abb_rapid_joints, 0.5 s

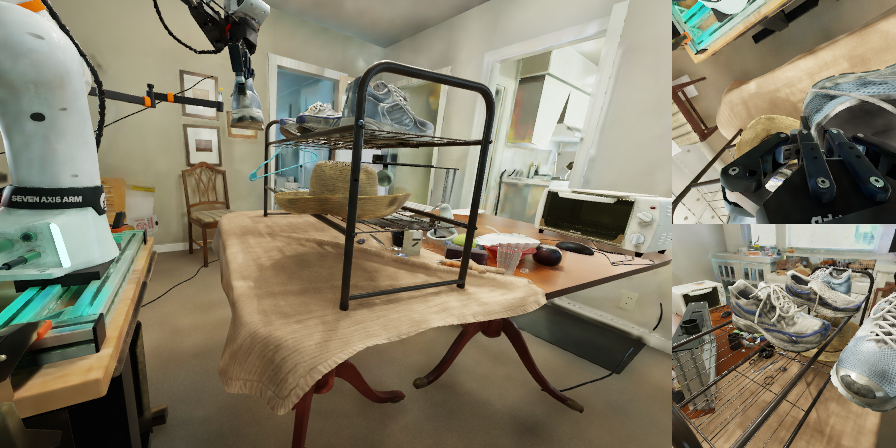R joints 8 -31 18 -132 -3 95 51, 333 136 421, -5 -22 -97, 47 86 -22, 13. Camera 206 -653 262, 46 86 -23, 89 -46 6
MoveAbsJ [8.0,-31.5,17.7,-132.3,-2.8,95.3,50.9], vmax, fine, tool0;
g_MoveTo 12.7;

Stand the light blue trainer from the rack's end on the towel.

MoveAbsJ [9.2,-26.9,22.9,-136.0,-1.6,103.6,53.9], vmax, fine, tool0;
g_MoveTo 0.0;
